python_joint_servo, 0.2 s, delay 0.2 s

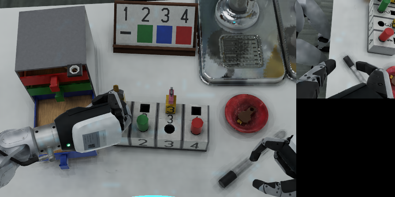R joints 48 -76 -9 -8 0 -33 -9, 218 -186 130, 2 69 -72, 99 6 9, 35, tips 11 107 170, 8 163 177, -1 112 105, -22 117 102, -41 128 102. L joints -44 68 -84 12 94 28 48, 362 100 120, 80 -10 -60, -9 -99 4, 32, tips 14 110 163, 20 164 177, 17 111 102, 38 117 97, 57 126 94. Camera -18 -4 843, 48 3 -88, 2 -100 -3
right.servo_j([0.841, -1.321, -0.152, -0.139, 0.006, -0.582, -0.153])
right.gripper.move(0.035)
right.move_thumb(0.011, 0.107, 0.170)
right.move_index(0.008, 0.163, 0.177)
right.move_middle(-0.001, 0.112, 0.105)
right.move_ring(-0.022, 0.117, 0.102)
right.move_little(-0.041, 0.128, 0.102)
left.servo_j([-0.774, 1.195, -1.458, 0.206, 1.638, 0.487, 0.841])
left.gripper.move(0.032)
left.move_thumb(0.014, 0.110, 0.163)
left.move_index(0.020, 0.164, 0.177)
left.move_middle(0.017, 0.111, 0.102)
left.move_ring(0.038, 0.117, 0.097)
left.move_little(0.057, 0.126, 0.094)

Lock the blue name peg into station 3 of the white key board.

right.gripper.move(0.037)
right.move_thumb(0.011, 0.108, 0.170)
right.move_index(0.008, 0.162, 0.177)
left.servo_j([-0.792, 1.365, -1.451, -0.221, 1.578, 0.436, 0.564])
left.gripper.move(0.039)
left.move_little(0.057, 0.126, 0.093)
